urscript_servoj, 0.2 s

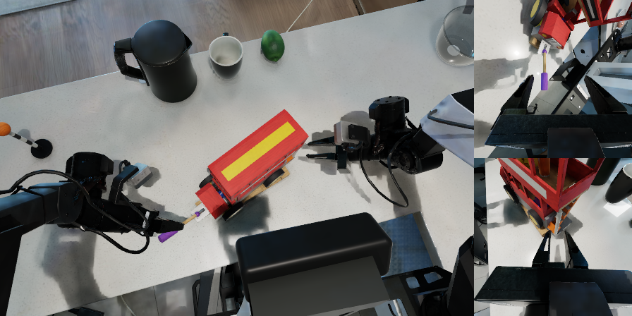R joints 6 119 -37 -44 52 -51, 347 -160 108, 25 83 -50, 96 -29 0, 22. L joints -10 100 -48 23 -37 21, 246 184 155, -13 -64 -76, -45 -64 62, 90. Camera 169 52 816, 26 -5 -96, -18 -98 0
servoj([0.1036, 2.0837, -0.6399, -0.7683, 0.9140, -0.8880]) # right
rq_move(199) # right
servoj([-0.1660, 1.7445, -0.8442, 0.4054, -0.6395, 0.3692]) # left
rq_move(27) # left

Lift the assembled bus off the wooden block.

rq_move(198) # right
servoj([-0.2780, 1.7029, -0.8523, 0.3321, -0.5398, 0.3818]) # left
rq_move(25) # left
